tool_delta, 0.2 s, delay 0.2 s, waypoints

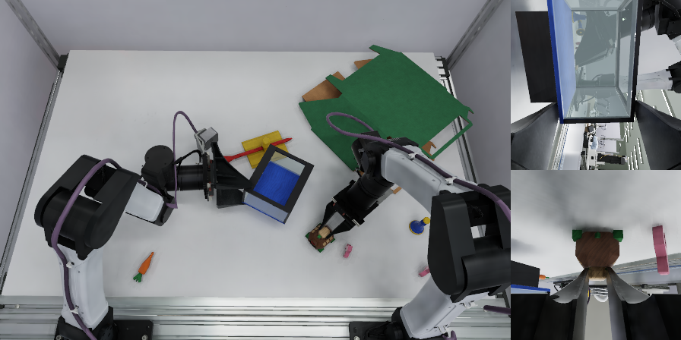R 170 811 227, -33 91 -26, 64 1 -77, 20. L -21 758 295, 99 6 9, 6 -100 2, 77. Camera 860, 0 91 42, 100 0 0

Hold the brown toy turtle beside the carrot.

R500499500500500501480 L495494499499496502459
